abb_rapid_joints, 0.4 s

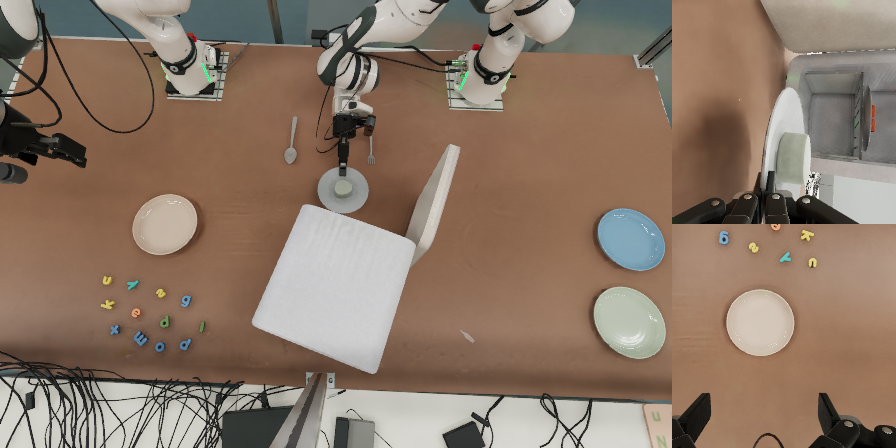R joints 2 5 0 -87 -5 88 3, 566 -520 432, -9 -9 -99, 1 -100 8, 89. L joints -50 37 -22 -124 109 104 114, 383 41 74, 95 -1 -30, 30 0 95, 5. Camera 873 36 1030, -32 -1 -95, -4 100 0
T_ROB_R: MoveAbsJ [2.4,5.1,0.5,-87.2,-4.8,87.8,2.9], vmax, fine, tool0;
T_ROB_R: g_MoveTo 88.6;
T_ROB_L: MoveAbsJ [-50.2,36.9,-21.5,-123.6,109.3,103.7,114.0], vmax, fine, tool0;
T_ROB_L: g_MoveTo 5.0;

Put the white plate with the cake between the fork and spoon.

T_ROB_L: MoveAbsJ [-55.1,37.2,-25.1,-125.3,102.4,97.6,112.5], vmax, fine, tool0;
T_ROB_L: g_MoveTo 0.0;
